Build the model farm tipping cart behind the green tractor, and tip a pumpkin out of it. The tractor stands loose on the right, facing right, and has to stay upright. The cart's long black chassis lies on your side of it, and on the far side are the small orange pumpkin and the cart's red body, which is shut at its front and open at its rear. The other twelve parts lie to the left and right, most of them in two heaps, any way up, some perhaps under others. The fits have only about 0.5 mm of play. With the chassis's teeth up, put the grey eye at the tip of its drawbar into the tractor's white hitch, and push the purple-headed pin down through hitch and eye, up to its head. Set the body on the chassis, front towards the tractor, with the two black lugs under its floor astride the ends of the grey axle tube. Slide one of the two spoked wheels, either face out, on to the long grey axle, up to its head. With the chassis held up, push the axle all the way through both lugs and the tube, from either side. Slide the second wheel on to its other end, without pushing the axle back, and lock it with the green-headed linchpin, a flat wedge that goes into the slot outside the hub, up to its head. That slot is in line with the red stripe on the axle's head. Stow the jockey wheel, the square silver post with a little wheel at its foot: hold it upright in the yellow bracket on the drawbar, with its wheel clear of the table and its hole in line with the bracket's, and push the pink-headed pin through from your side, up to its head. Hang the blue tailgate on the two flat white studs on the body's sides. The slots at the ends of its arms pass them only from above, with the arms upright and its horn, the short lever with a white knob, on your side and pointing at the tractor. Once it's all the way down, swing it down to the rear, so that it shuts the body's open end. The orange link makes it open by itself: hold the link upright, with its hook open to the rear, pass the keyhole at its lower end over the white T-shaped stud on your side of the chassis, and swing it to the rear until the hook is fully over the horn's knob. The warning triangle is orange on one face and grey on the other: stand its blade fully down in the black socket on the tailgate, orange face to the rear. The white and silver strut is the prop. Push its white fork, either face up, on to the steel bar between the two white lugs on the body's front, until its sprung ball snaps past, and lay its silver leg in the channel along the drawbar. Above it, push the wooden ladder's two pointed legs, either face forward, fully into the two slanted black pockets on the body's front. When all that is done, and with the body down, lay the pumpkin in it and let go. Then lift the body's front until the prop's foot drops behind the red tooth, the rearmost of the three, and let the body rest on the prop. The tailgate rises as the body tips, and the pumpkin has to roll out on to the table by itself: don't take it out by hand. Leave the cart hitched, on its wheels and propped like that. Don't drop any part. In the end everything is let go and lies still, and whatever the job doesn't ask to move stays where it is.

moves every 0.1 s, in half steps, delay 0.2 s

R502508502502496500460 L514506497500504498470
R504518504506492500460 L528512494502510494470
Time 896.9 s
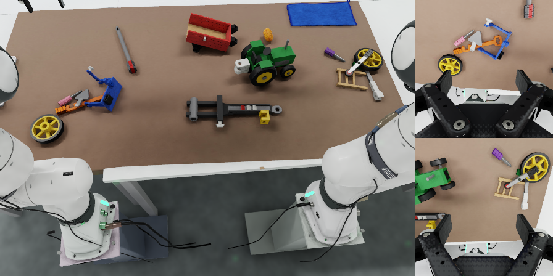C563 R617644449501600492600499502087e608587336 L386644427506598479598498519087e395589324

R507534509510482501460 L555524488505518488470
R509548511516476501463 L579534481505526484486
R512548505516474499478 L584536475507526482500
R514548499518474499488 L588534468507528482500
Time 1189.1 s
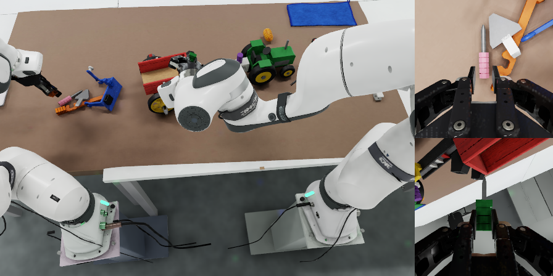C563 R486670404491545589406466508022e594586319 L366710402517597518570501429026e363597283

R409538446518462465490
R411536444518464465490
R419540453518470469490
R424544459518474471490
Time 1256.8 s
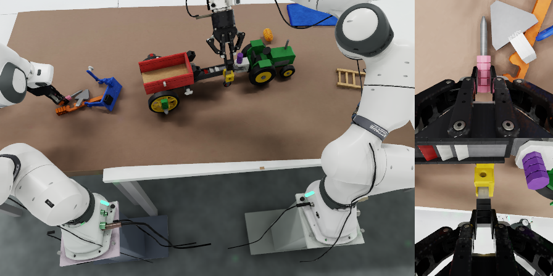C563 R521692421517577439596500527021e596627387 L367724403517597517570500429018e365594295

L526404498500488502490
L546396495500482504490
L559394494502478506490
L557408492501480508490
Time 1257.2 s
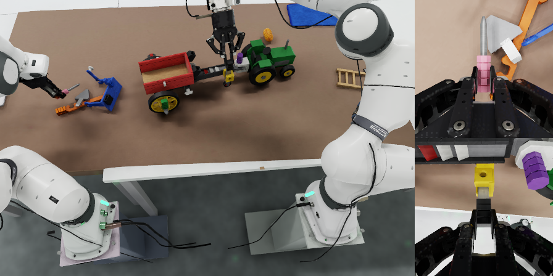C563 R521692421517577439596500527021e596627387 L369713403517597517571499430018e365595287

L551424489499480508490
L539446488499482508490
L531462492499484508490
L522474493500486506490
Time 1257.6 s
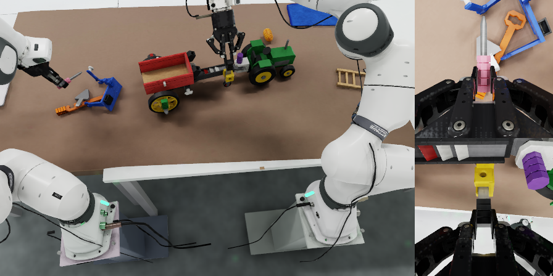C563 R521692421517577439596500527021e596627387 L379696403514597519577501436018e367598276

L518482495498488506490
L514488495498490506490
L510490497498490506490
L506496496498492504490
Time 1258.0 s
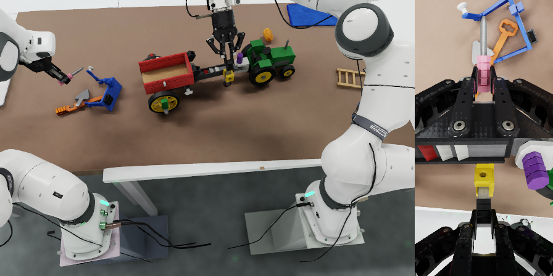C563 R521692421517577439596500527021e596627387 L382692402512597520579503439018e368599273

L502502498498492504490
L500506498498494502490
L500508498498494502490
L502508498498494502490
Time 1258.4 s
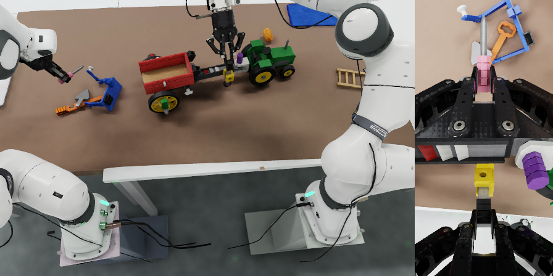C563 R521692421517577439596500527021e596627387 L383690402511597520580503440018e368599273

L502508498498494502490
L502508498
L502508498
L502508500
L502508500
